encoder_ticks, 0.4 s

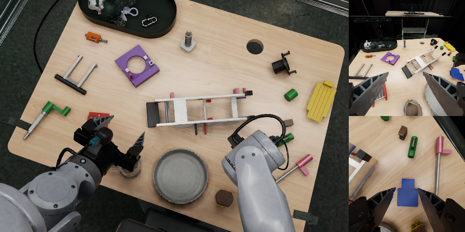R joints -99 -82 62 -100 76 25 -81, 300 -107 42, 21 -14 -97, -55 -83 0, 50. L joints 150 -62 -86 -130 -19 12 12, 249 191 164, 80 -13 -59, -16 -99 1, 78. Camera 93 23 937, 27 9 -96, 33 -95 0
924,1117,2748,909,2910,2335,1130,50,3756,1342,1066,564,1827,2189,2180,78

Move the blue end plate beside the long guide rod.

930,1109,2757,951,2888,2335,1167,50,3756,1342,1066,564,1827,2189,2180,78
